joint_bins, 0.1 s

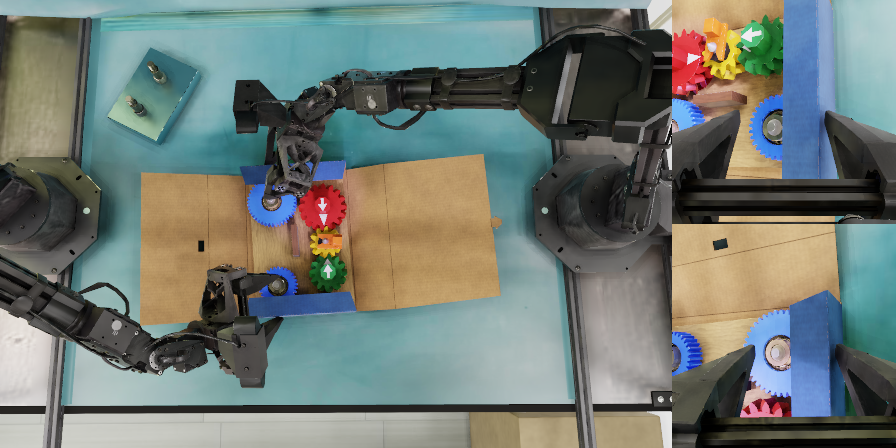R joints -16 28 4 48 40 -46, 54 73 71, -34 53 -77, 93 5 -37, 61. L joints -38 13 30 64 46 -80, -146 67 76, 33 -63 -70, -92 -6 -38, 64. Camera -160 -29 823, 18 0 -98, 0 -100 0

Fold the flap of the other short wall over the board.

128 128 128 128 128 128 242 128 128 128 128 128 128 255
